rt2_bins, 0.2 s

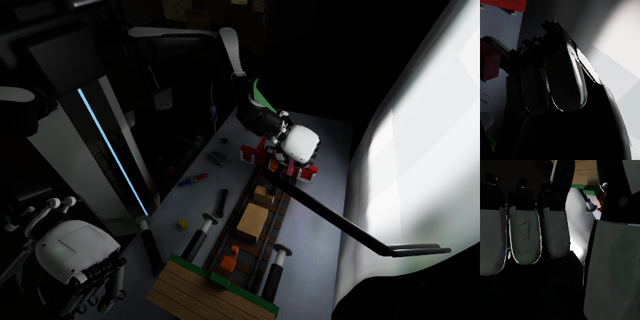R 356 -362 234, 19 0 -98, -97 -12 -19, 30, tips 40 96 67, 40 40 73, 23 74 8, 39 72 -5, 53 72 -17. L 538 189 146, 3 -17 -99, 100 9 2, 12, tips 32 -92 69, 31 -53 71, 20 -74 9, 32 -73 -5, 47 -73 -20. Camera 619 -317 679, -32 60 -73, 88 47 0

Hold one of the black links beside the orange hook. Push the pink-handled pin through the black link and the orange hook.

0 128 128 128 128 128 128 157 128 128 128 128 128 128 128 128 128 128 128 128 128 128 128 123 128 128 128 128 128 255 128 128 128 128 128 128 128 128 128 128 128 128 128 128 128
